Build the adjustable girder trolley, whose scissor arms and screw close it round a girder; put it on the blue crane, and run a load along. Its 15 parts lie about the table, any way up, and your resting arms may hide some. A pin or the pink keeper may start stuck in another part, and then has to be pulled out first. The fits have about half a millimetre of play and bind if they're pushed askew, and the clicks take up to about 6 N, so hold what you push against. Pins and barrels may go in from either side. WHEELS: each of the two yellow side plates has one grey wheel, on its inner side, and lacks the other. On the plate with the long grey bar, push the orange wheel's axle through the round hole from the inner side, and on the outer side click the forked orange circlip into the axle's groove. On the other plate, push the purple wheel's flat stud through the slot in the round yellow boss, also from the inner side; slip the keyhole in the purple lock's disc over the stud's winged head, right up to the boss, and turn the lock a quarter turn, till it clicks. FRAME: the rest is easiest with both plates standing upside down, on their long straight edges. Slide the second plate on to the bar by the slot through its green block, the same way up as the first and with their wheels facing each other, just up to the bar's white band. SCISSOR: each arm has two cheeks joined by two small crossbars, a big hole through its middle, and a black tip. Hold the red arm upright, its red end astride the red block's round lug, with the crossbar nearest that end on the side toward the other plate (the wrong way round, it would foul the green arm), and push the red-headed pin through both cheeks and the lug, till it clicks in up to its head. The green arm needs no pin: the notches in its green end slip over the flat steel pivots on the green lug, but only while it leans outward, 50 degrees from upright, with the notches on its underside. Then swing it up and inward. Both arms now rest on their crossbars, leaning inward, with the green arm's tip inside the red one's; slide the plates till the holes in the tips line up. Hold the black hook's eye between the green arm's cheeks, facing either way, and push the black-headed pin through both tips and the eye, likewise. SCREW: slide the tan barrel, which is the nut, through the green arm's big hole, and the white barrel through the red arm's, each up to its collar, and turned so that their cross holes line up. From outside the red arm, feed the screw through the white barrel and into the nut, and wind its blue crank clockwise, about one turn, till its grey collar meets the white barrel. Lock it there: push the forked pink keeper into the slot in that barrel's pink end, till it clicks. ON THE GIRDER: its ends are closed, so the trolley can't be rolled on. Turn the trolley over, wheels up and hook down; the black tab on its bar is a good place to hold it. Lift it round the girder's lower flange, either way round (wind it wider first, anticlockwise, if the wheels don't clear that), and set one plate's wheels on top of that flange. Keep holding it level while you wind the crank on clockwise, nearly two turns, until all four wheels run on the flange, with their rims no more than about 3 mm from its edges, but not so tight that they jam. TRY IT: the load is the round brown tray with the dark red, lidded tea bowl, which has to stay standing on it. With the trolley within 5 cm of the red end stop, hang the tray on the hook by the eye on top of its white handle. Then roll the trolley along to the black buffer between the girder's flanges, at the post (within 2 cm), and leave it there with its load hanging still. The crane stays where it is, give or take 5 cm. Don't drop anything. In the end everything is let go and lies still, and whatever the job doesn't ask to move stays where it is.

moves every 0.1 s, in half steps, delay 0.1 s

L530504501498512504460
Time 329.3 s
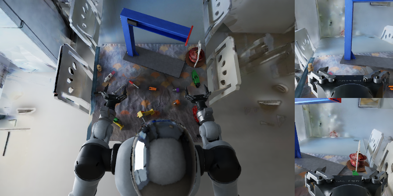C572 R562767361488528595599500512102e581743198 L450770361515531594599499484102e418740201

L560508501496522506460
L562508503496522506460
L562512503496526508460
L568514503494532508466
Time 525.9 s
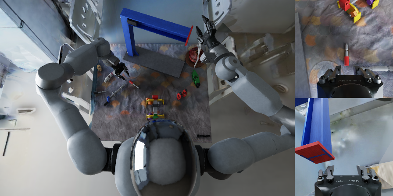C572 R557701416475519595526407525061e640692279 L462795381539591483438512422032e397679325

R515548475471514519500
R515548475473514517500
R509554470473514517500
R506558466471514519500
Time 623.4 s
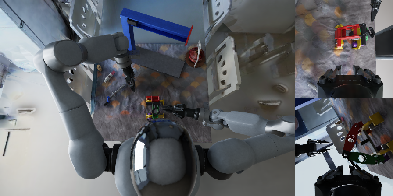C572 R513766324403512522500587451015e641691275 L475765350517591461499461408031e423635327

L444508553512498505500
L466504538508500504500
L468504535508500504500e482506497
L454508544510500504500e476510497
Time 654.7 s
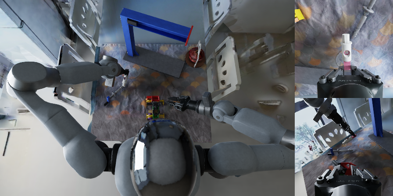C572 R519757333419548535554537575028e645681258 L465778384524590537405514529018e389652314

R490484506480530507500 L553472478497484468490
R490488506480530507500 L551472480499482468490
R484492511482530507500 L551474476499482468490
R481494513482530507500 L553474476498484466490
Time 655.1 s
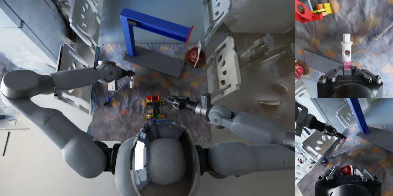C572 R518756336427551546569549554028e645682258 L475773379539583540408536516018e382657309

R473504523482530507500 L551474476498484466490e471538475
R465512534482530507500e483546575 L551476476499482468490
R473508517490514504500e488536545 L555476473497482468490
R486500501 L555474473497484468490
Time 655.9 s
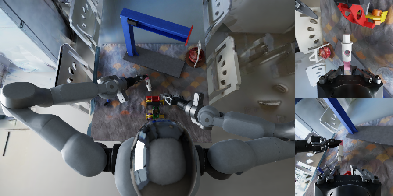C572 R513757342436554554575558531028e642688270 L494764370560561551432573494018e376669303

L528488489499494488490
L526490489500496490490
L524490491500496492490
L520492493500496492490
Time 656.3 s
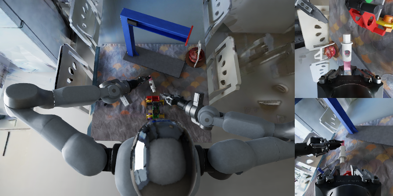C572 R513757342436554554576558531028e642688270 L499762368563557553438578490018e376672304

L518492493500498492490
L516494493500498494490
L516492495502498494490
L516492495502498494490
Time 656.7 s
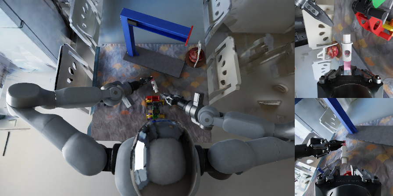C572 R513757342436554554576558531028e642688270 L502761367564554555442580488018e377674305

L508496498
L506496500
L502496502
L502496502
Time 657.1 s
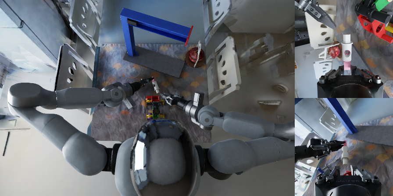C572 R513757342436554554576558531028e642689270 L503761366564553555443582488018e377675306

L502496502
L502496502
L502496502
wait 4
R490510508504500500500
R483518515508500500500
R484522509
R486518507
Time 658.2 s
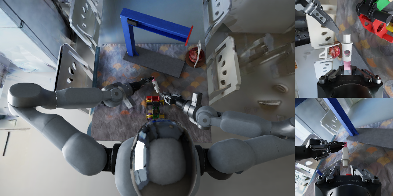C572 R511759344436552557576557533028e641691273 L503761366565552555444582488017e377675306

R486514509
R486512507
R490510506
R490510508
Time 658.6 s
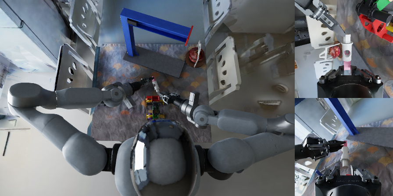C572 R509761346436552557576557533028e640693278 L503761366565552555444582488017e377675306

R490510508
R492506504
R494504502
R494502502
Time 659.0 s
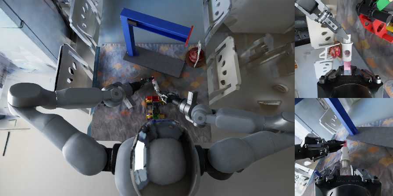C572 R508763347436552556576557533028e639694280 L503761366565552555444582488017e377675306

R496502502500500500472
R498502500500500500472
R498502498500500500482
R498502498500500500484
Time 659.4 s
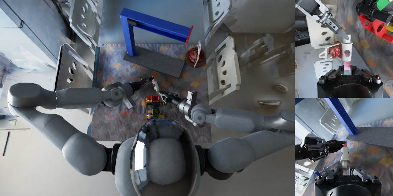C572 R507763348436552557576557533016e638695281 L503761366565552556444582488017e377675306

R500502498500500500484
R500502498500500500484
hold
hold
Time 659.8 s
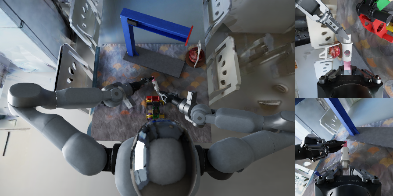C572 R507763348436552557576557533016e638695281 L503760366565552556444582488017e377675306

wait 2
L498500504
L496500510
L495498516
L493496520
L487496531
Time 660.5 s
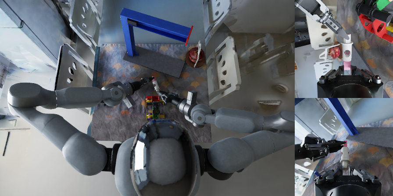C572 R507763348436552557576557533016e638695281 L503761366565553554444582488017e377675306

L484494539
R496498498 L480494543
L489496523
L493496516
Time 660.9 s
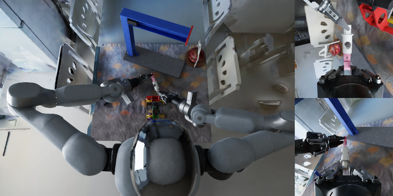C572 R507763348437552557576557533016e638695281 L501760372565553555443582488017e377674305

L493496518
L493496520
L493496520
L493498518
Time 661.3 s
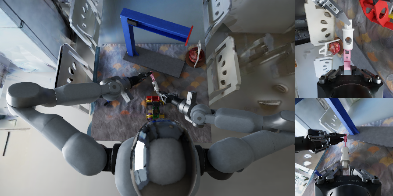C572 R507763347436552557576557533016e638695281 L500760374565553555444582488017e377674305

L493498514
L496498508
L498500504
L498500504
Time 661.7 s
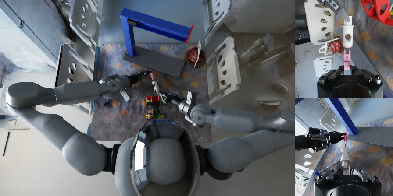C572 R507763348436552557576557533016e639694280 L500760376565552555444582489017e377674305

L498500502
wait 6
R523492487504486496490 L489506482486492495490
R547482472510474490490 L478514465473482489490
R559490481513474485490 L480516457469480485490
R543496486513472487490 L486518457469480485490
R540504494511472487490 L486516463471480487490
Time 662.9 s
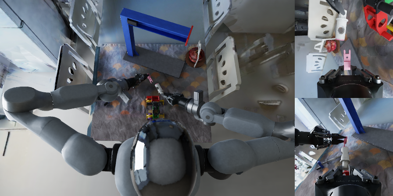C572 R513760343429552548571549551016e643687269 L496762370562557553453582467017e374675300

R538508498511472485490 L486514463473480487490
R534508500513472485490 L484514465473478487490
R530508503513472487490 L486516465473478487490
R530512505511472487490 L488514466473478489490
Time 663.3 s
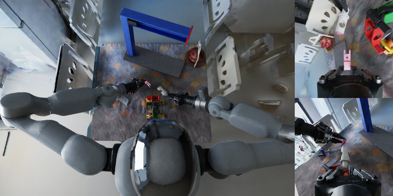C572 R519761340425555536561537570016e644684264 L492766363559562551468576444017e371677295

R528514505513472487490 L486516467473476489490
R524516507513472487490 L488516466473476489490e489518478
R520520503511470485490 L486518467474476491490
R520522505513470485490 L486516467474476493490
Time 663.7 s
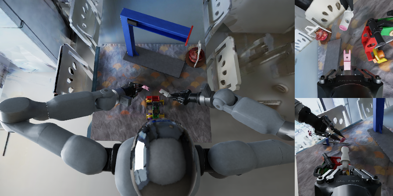C572 R523764339423559524545525586016e644683266 L488770357555568549486565425017e369680292

R518522507513472487490e495512520 L486516467474474493490
R516526505511472487490e493516524 L488516466474474495490
R512530503511470487490 L486516467474474497490
R510536504512470489490 L486516467476474497490
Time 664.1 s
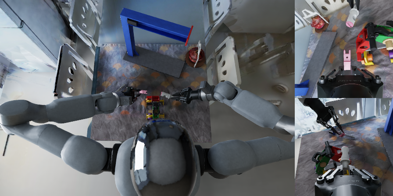C572 R526768339425565512526513596016e642685271 L485774350548575545505548413017e368681290

R508540504512470489490 L486518467476474497490
R504558500511472487490 L486520465476474499490
R498570498511472487490 L486518467476474503490
R498548494506482492490 L495510478486486501490e513472529
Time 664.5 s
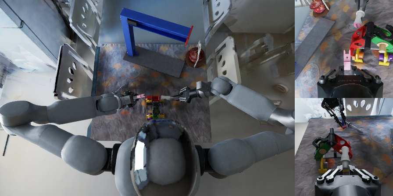C572 R527778340429571502505501600016e640687279 L481778343540583539524531408017e368682291

R500520498 L489512482486486505490
R502506500 L483522469476476505490
R502504498 L482522467476474507490
R502504498 L480524465476474509490e530470547
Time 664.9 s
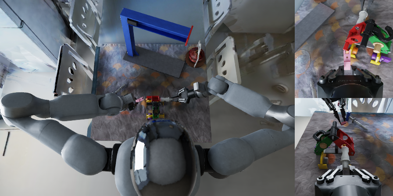C572 R527781339431572500500500600016e638689283 L478781337532589532538518409017e372677298

R502504498 L482524465476476511490e532474549
R502504498 L480526467477476513490
R502504498 L478526467479476515490
R502504498 L480526467479476515490
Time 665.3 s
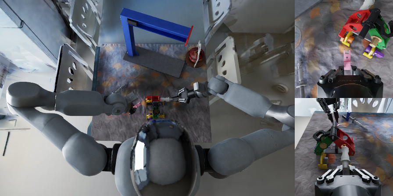C572 R527781339431572500500500600016e638689283 L475786329521595521552507415017e377673306

R502504498 L482528467477476515490e550470554
L483528471477476515490e559460557
L475528475479476519490
L475530471479476519490
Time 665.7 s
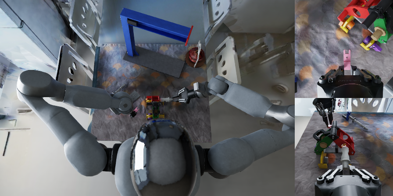C572 R527782339431572500499500600016e638689283 L471792320506600504568499427017e388668317

L479530471479478517490e556482542
L481528475483480515490e556476540
L483520487489486513490
L485518487490490508490
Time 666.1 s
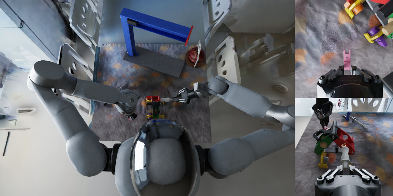C572 R527782339431572500499500600016e638689283 L467797313495599489579497439017e398666325

L489516486492490506490
L489514486492492506490e533486519
L492512490492494506490e537480520
L490510496494494506490
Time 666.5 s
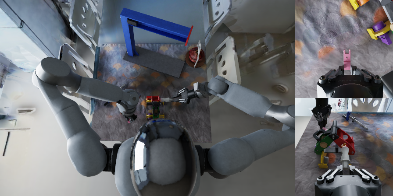C572 R527782339431572500499500600016e638689283 L465799310492598482583497444017e403665328

L492512492496494504490
L493512488494494504490
L494508490496496504490e525490511
L496506500e520486509
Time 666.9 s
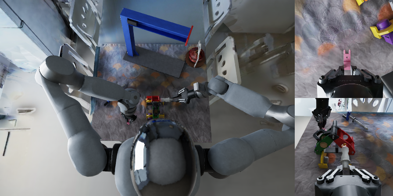C572 R527782339431572500499500600016e638689283 L464801308490597478585497447017e406664330

L496502502
hold
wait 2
L498506500
L500512502
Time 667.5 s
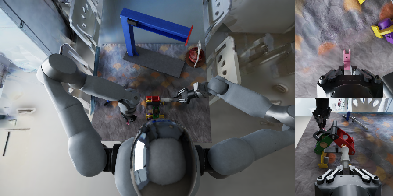C572 R527782339431572500499500600016e638689283 L464802308489597478585498447017e408663331

L500514500
L500514498498500502490e520500509
L498516498e523498511
L498512502
